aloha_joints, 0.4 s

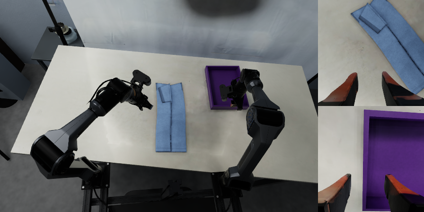R joints -12 120 -87 -2 63 -101, 402 -346 80, 1 -4 -100, 100 7 1, 50. L joints -38 82 -70 6 60 -5, 300 113 218, 36 -21 -91, -52 -85 -1, 35. Camera -104 21 952, 46 1 -89, 7 -100 2
[-0.656, 1.432, -1.230, 0.099, 1.046, -0.092, 0.35, -0.205, 2.087, -1.517, -0.041, 1.101, -1.756, 0.50]

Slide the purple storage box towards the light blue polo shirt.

[-0.656, 1.432, -1.230, 0.099, 1.046, -0.093, 0.36, -0.213, 2.084, -1.510, -0.077, 1.107, -1.755, 0.51]
